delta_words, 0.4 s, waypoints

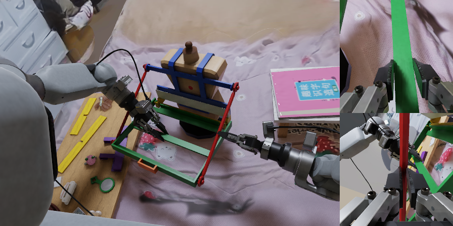R 12 645 461, -86 1 51, 22 91 35, 10. L -182 727 542, 56 70 -44, -52 -11 -84, 24. Camera 860, -16 74 66, 98 22 0

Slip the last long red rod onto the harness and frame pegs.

R left 4 away 2 tipnear 1 close 10 L right 0 tipaway 0 close 24
